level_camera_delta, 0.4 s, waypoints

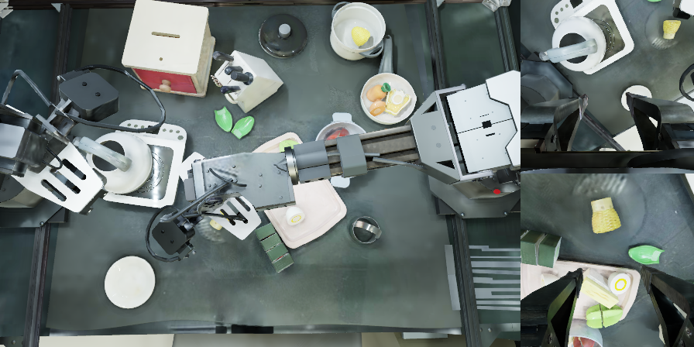R -55 610 77, 1 100 1, -68 0 73, 57. L -249 465 84, -1 100 -1, 79 1 -61, 42. Camera 708, 1 98 20, 100 -1 0

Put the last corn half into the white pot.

R489507483500489502501 L500500500500500500501
